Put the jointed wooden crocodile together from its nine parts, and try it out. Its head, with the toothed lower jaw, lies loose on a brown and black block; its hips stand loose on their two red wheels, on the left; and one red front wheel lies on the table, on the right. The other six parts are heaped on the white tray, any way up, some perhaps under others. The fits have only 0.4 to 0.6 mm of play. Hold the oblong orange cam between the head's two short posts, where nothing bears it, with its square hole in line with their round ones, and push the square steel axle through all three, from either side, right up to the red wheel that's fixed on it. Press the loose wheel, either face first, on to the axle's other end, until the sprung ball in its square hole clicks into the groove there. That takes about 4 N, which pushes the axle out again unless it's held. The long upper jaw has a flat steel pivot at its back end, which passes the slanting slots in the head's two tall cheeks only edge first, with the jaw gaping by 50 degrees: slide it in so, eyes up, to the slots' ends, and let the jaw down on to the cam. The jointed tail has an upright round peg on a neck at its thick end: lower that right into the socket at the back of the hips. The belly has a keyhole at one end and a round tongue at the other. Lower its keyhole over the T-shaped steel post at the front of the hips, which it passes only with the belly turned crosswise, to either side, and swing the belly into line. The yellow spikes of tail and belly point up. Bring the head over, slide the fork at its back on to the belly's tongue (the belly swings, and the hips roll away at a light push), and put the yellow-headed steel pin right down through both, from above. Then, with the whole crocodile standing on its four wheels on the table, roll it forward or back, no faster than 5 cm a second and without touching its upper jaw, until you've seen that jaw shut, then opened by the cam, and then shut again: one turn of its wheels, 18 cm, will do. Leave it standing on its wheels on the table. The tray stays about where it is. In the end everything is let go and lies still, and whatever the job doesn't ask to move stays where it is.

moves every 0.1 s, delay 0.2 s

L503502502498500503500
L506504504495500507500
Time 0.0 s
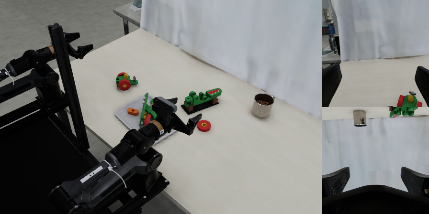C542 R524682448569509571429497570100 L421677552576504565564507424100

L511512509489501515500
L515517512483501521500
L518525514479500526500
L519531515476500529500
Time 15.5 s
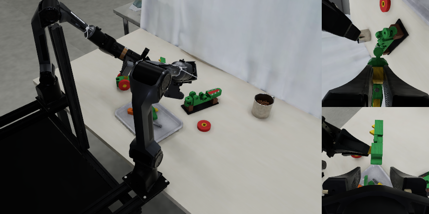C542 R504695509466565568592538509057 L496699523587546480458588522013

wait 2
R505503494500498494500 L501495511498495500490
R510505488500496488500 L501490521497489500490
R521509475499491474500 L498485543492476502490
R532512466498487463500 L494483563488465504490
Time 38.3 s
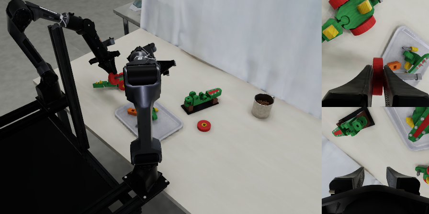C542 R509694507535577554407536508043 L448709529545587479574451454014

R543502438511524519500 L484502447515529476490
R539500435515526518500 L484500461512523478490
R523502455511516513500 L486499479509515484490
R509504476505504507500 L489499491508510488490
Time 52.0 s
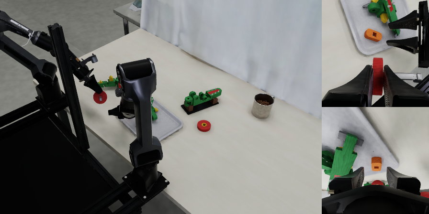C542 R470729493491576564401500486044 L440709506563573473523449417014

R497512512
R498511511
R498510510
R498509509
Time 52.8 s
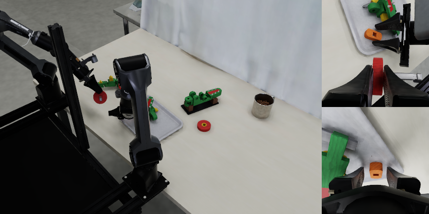C542 R468736500491577564401500486044 L440709506563573473523449417014

R500500500500500500460
R500500500500500500472
R500500499500500500478
R500500500500500500478
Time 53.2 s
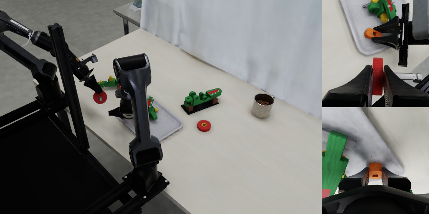C542 R468736500491576564401500486024 L440709506563573473523449417014

R500500500500500500478
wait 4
R500492497498500500490 L504490500501500495490
R501485494497499499490 L508479500502501491490
R505471490499503502490 L514457502505502482490
R510461488503508506490 L518438503508504475490
R528454479508521515490 L522421506514506471490
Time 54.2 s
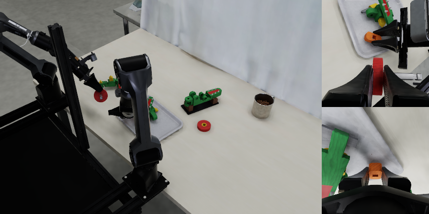C542 R469730499491576564401499487024 L442702506571565474516449415014

R544453469511531522490 L522414508520508471490
R558460465511541529490 L535423513531511479490
R565465468511547532490 L547436517541513488490
R568474476507550534490 L563467520543514500490
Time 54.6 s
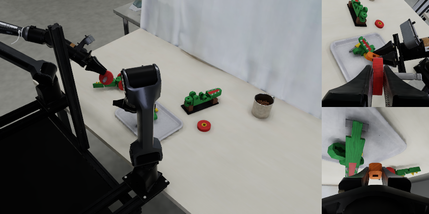C542 R483715491499566575405476520024 L451676510586547480495468405014

R567482480503550535490 L573496521543514509490
R562489488499548538490 L576520519537513514490
R558490496498546540490 L575532518533512516490
R554488508498542544490 L573541516528511515490
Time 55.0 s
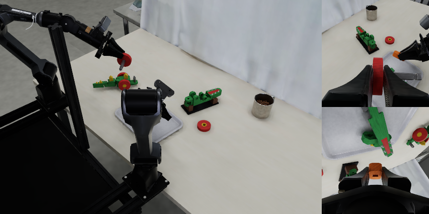C542 R506710485519566572446445564024 L474674516579561491481511402014

R552489515497540547490 L571543514525511514490
R551494522496536551490 L570547511522510512490
R552497527497533552490 L569549509520510510490
R546501536500528554490 L565548508517509508490
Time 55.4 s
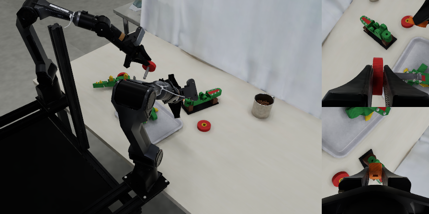C542 R522705490517575564504434575024 L495688520569573500469530410014

R541503543503527555490 L563545507514508506490
R530506544505522551490 L554536504511507503490
R522508543506518547490 L547529502509506501490
R512509538506513539490 L534518501507504500490
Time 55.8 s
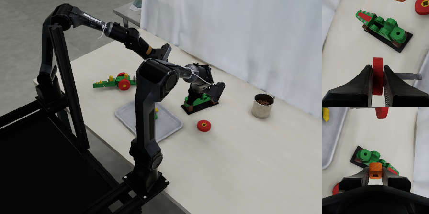C542 R540706504496577563562452563024 L515704523563578506458540418014

R505509534505510534490 L526511499505503499490
R501511527504507526490 L515504499503502499490
R499514521503505520490 L508501498
R498514513502503512490 L504499498
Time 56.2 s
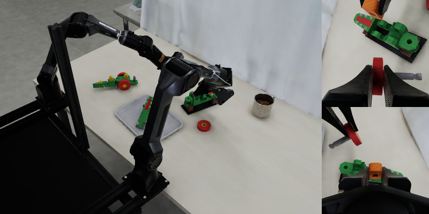C542 R545711515479570568584477549024 L524710524563577508456544422014

R498513507502502506490 L503499498
R497505503502500503490 L503499498
R497500502 L503499498
R496499501 L502499498
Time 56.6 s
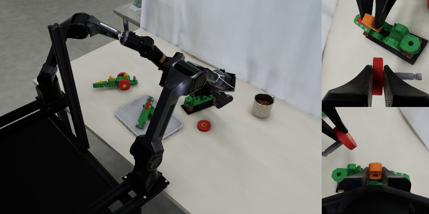C542 R546717518476568570587484546024 L524710524563577508456544422014

R496498501 L501499498
R496498501 L501500499
R496499500
R496500500
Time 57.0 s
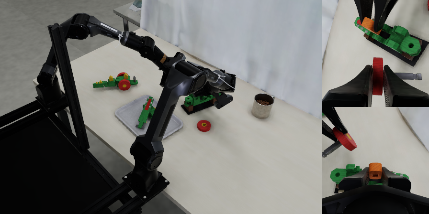C542 R546716519476567570587484546024 L525709523564577508455546423014

R497500500
R497499500
R498499500
hold
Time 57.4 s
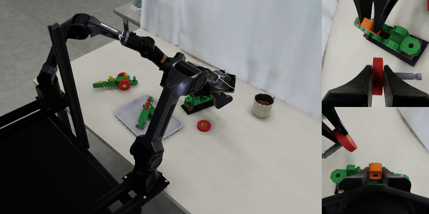C542 R546716519475567570587484546024 L525710523563577508455545423014

hold
hold
hold
R503496499504502498490
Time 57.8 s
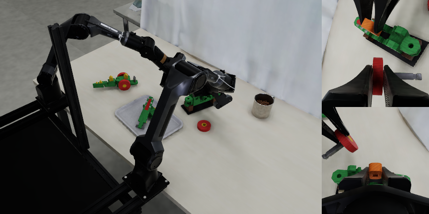C542 R545716519475566571587484546024 L525710523563577508455545423014

R505492497508503496490
R505493497507502496490
R507492499505502496490
R506494501502502497490
R505498500500502497490
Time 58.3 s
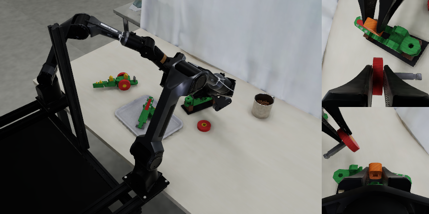C542 R545716518475562574588482544024 L525710523563577508455545423014

R504500500
R504501500
R503501500
R503501501
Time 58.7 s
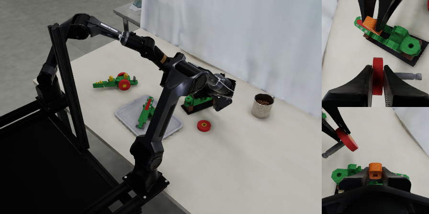C542 R546717518476563574588481544024 L525710523563577508455545423014

R503501501
R503500501
R502500500
R502500500
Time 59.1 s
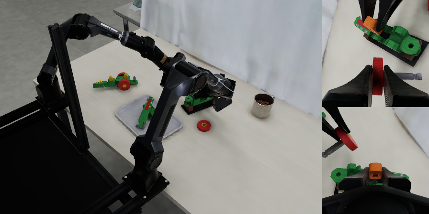C542 R546717518477562575588480544024 L525710523563577508455545423014

R502500500
R502500501
hold
hold
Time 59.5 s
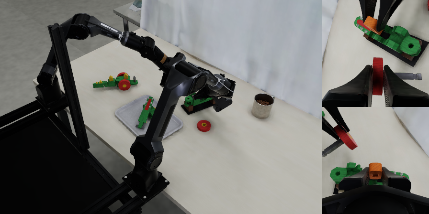C542 R546717517478563575588480543024 L525710523563577508455545423014

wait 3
R501500500
R501502501
R501503501
R501505501
R501506500
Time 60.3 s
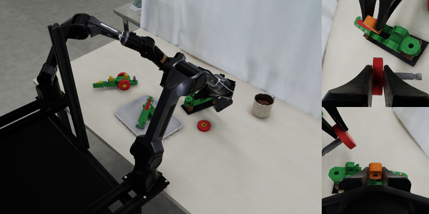C542 R547717518479563575588479543024 L525710523563577508455545423014

R501508500
R500510500
R500511500
R498511500499499501490
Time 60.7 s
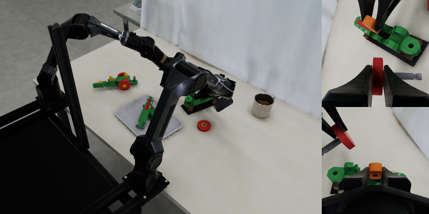C542 R547718518479562575588478543024 L525710523563577508455545423014

R497511500
R497509500
R498508500
R499507500
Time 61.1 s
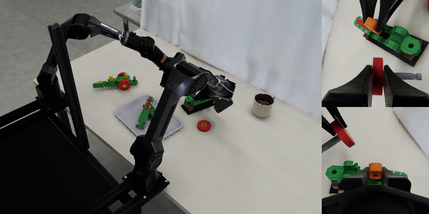C542 R547719518479562575587478543024 L525710523563577508455545423014

R499506500
R499506500
R499506500
R499505500
R499502500
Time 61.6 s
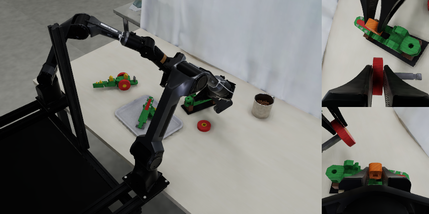C542 R547720518478563575588479543024 L525710523563577508455545423014

hold
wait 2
R500502500 L505490503499497497490
R500504500 L510480506497494494490
R500503500 L520469516490482489490
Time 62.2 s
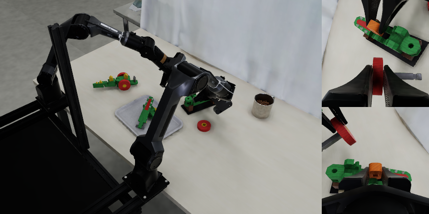C542 R547721518478563575588479543024 L525709523564577508456545423014

R500502500 L528463524483472484490
R499501499 L527478532475461483490
L522496538471456485490
L514524540470456488490
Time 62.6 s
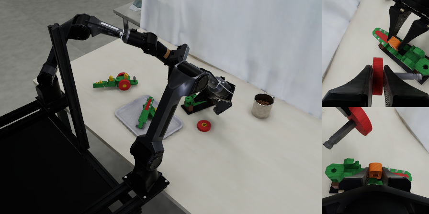C542 R547721518478563575588479543024 L535699529572568517490533406014

L508543539471457491490
L500551531478466496490
L496550523484474499490
L496538511491485501490
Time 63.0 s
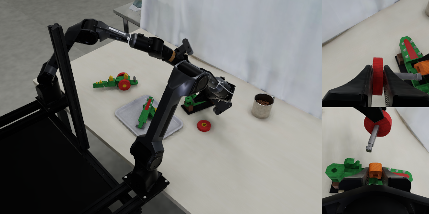C542 R546722518478563575588479543024 L537711539568568528532507406014

L497528502495491502490
L501515495498495501490
L505506491499497500490
L505500491
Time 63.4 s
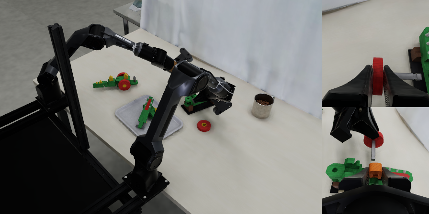C542 R546722518478563575588479543024 L536722542562572532546500411014

L503498494
L500498499
L499499502
L499499502
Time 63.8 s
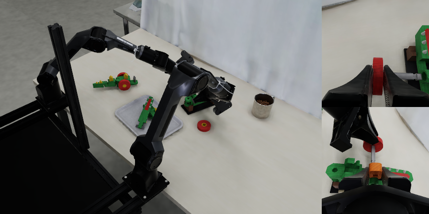C542 R546722518478563575588479543024 L537722539562572532546499411014

hold
hold
hold
hold
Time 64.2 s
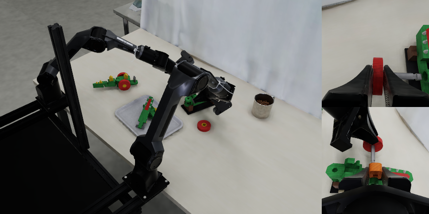C542 R546722518478563575588479543024 L537722539562572532546500411014

R502502500 L500494503500499499490
R503504499 L500489505499499498490
R502506500499500501490 L500490505
R501507500 L500490502
R501507500499500502490 L500494500
R502506501499500502490 L500498497
R502506501499500503490 L500500497499501500490
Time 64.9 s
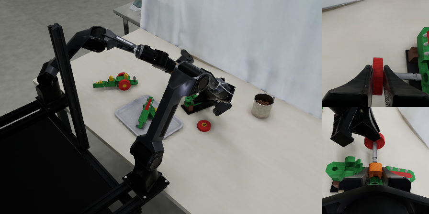C542 R546724518477563574588480544024 L537721540562571533547500412014

R502506501499500503490 L500502497
R501505500498499503490 L501501497
R501505500498499502490 L501501495
R500503500 L501501496
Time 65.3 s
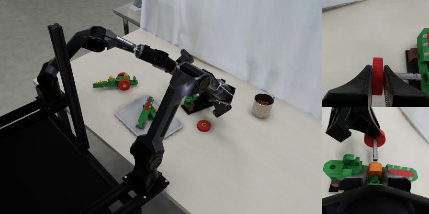C542 R547726518477564573588482544024 L537721540562571533547499412014

L501501497
L501501497
L501501497
L501501497
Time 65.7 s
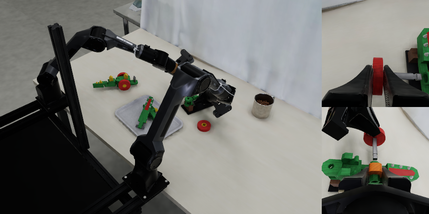C542 R547727518476565572588483544024 L537721540562571533547499412014

L501501497
L501501497
L501501498
hold
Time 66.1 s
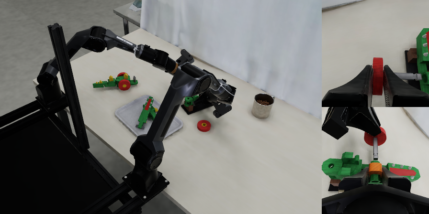C542 R547727518475565572588484545024 L537721539562572532547499412014

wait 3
L501500498
L501500496501501500490
L502500495
L502500495
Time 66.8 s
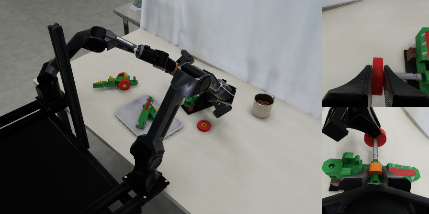C542 R546727518475565572588484545024 L538722539562572532547499412014

L502500496
L501500496
L501499496
L501499497
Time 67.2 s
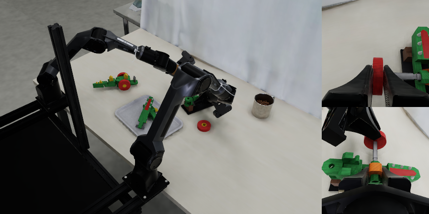C542 R547727518475565572588484545024 L538722537563571531546499411014

hold
hold
hold
hold
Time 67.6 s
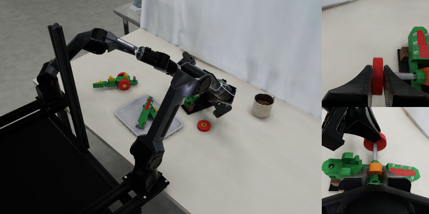C542 R547727518475565572588484545024 L539722536563571531546499411014

hold
L500500499
L501500498
L502500496
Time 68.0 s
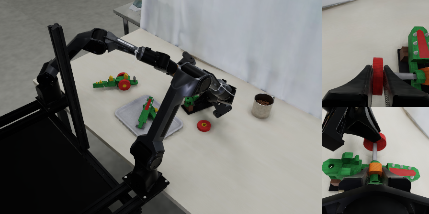C542 R547727518475565572588484545024 L539722536562571532546500411014

L502500495
R499497500501500501490 L502500495
R499494500 L503500495
R498495501502499499490 L503500495
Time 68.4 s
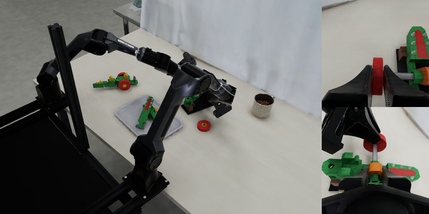C542 R546727518475565572588484545024 L539722535562571532546500411014

R497495502502499497490 L503500494
R496498501503500494490 L503500495
R497501500504501491490 L502500495
R499501500503501493490 L502500495
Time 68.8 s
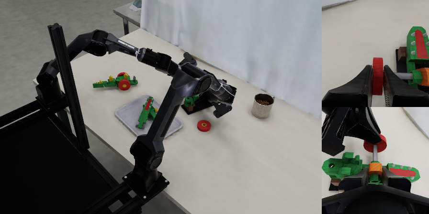C542 R547727517476564573588483545024 L540722534561572533547501412014

R500501500502500497490 L502500496
R500501500499499502490 L502500496
R500502500497499506490 L502501496
R499502501495499509490 L502500496
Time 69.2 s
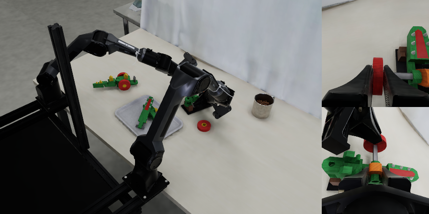C542 R547727517479563575587478544024 L540722534561572533547501412014

R500502501494499511490 L502500496
R500501501494500510490 L502500496
R500499501494500509490 L502500496
R499498502498501502490 L502500497
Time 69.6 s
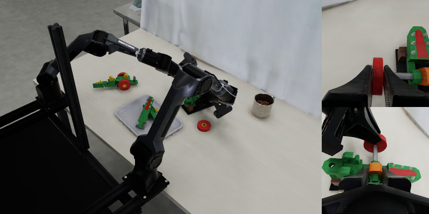C542 R547727518471564571588489546024 L540722534561572533547501412014

R498498504501501496490 L502500497
R498498503503500492490 L501500497
R499498502504501489490 L501500497
R500499501503501492490 L501500498
